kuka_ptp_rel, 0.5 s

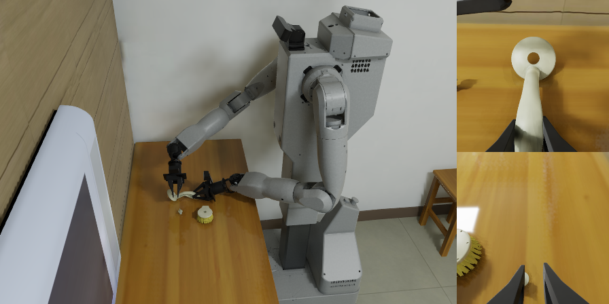R joints -38 -24 61 71 -21 -9 49, 599 82 100, 3 84 -54, 100 -4 0, 17. L joints -6 12 -40 -88 18 -1 -37, 513 0 24, 96 -3 -29, -2 -100 3, 22. Camera 536 1577 1343, -10 -82 -56, -99 12 0

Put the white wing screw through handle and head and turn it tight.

R: GRIP(17.9)
L: PTP_REL {A1 -2.31, A2 2.60, A3 -0.24, A4 -6.28, A5 -0.03, A6 3.54, A7 0.04}
L: GRIP(0.0)
